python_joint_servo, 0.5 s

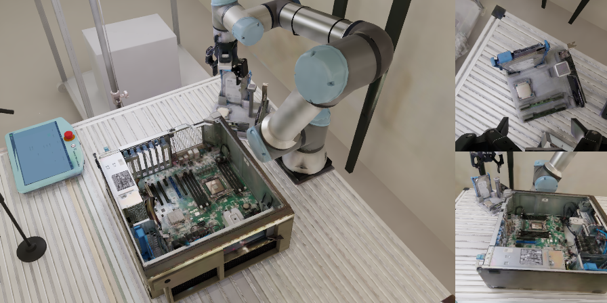R joints 1 -117 130 -105 -91 -118, 128 -296 209, -3 -1 -100, -45 89 0, 89. Camera 739 745 1147, -35 -59 -73, -86 51 0
arm.servo_j([0.014, -2.033, 2.272, -1.837, -1.585, -2.055])
arm.gripper.move(0.089)

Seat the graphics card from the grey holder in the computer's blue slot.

arm.servo_j([-0.233, -2.292, 2.491, -1.816, -1.589, -2.519])
